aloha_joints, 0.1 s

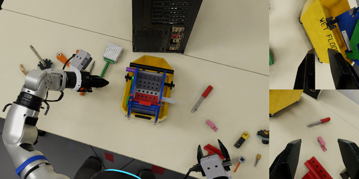R joints 36 -65 -9 -32 34 -1 3, 254 -205 101, 86 35 -36, 48 -79 39, 53. L joints -57 63 -30 26 -84 67 -32, 346 154 118, 40 -71 -58, -34 -70 62, 18. Camera 81 -28 942, 31 10 -95, 30 -96 0
[-1.001, 1.095, -0.531, 0.460, -1.467, 1.161, -0.565, 0.23, 0.625, -1.140, -0.156, -0.552, 0.587, -0.014, 0.058, 0.65]

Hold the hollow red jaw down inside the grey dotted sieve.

[-1.011, 1.099, -0.528, 0.454, -1.471, 1.169, -0.531, 0.23, 0.724, -1.039, -0.181, -0.686, 0.663, 0.105, -0.060, 0.65]
